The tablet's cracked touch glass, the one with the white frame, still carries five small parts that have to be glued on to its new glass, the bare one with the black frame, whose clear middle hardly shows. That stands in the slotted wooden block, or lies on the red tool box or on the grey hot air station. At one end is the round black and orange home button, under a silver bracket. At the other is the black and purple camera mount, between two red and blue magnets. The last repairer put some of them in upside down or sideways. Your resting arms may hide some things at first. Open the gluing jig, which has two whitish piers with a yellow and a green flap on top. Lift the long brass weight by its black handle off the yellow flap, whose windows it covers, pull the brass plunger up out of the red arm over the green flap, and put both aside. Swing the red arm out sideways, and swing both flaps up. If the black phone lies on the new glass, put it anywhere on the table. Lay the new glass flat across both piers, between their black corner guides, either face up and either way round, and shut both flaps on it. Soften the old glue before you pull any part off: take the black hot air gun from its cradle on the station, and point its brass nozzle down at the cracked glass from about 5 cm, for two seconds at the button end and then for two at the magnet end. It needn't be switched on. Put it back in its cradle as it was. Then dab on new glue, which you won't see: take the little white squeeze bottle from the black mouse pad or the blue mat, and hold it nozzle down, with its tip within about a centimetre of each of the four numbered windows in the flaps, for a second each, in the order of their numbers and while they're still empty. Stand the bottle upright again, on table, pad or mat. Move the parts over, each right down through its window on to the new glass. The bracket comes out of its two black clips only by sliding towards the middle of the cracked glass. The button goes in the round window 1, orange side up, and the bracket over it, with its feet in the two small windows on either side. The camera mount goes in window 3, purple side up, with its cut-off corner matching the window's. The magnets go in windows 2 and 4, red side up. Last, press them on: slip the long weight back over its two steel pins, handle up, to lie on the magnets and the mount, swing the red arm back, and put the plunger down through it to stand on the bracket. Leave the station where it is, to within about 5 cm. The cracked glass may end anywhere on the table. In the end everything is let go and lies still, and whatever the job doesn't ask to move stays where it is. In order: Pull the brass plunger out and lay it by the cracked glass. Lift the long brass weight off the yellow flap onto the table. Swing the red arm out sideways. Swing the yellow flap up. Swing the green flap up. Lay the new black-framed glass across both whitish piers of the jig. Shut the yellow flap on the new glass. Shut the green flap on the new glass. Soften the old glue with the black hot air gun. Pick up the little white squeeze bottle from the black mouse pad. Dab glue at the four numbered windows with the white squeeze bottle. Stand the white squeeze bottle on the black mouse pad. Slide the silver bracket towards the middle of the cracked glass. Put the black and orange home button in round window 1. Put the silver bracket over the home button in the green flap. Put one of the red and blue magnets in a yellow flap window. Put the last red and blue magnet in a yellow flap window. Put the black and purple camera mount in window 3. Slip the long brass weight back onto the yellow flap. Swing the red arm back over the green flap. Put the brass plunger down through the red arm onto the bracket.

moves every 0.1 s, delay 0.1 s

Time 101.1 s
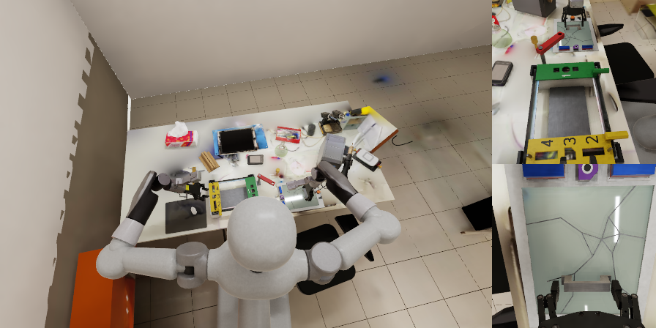C562 R580827374489599499489500599067e624739307 L447794363569572508511500401030e378739283

R518476505504523509488
R519484505505526510488
R522494502503528509488
R521498500503528508488
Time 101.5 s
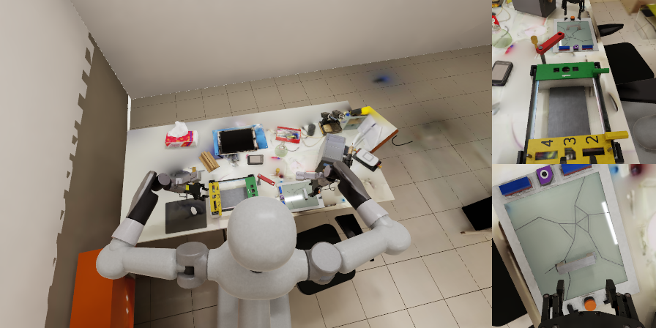C562 R586820377478597509520495598053e629737299 L447794363569572508511500401030e378739283

R520503500502529507488
R521507500501529507488
R521513500501528506489
R521517499500529505493
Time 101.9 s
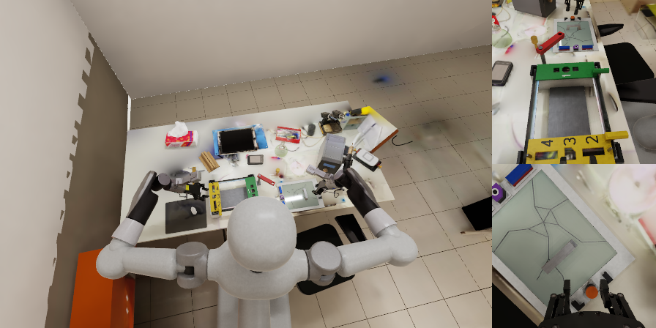C562 R595821379475593525564497577035e632737290 L447794363569572508511500401030e378739283

R516517498499522504500
R512514498499515502500
R507507499499508501500
R503502498
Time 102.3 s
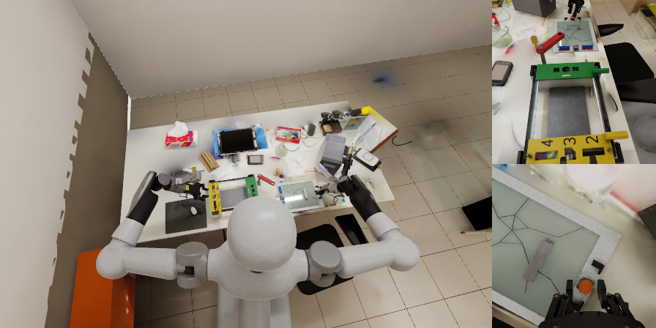C562 R599827378478593530580500560032e633738287 L447794363569572508511500401030e378739283

hold
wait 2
R501505500
R501510499
R500513500
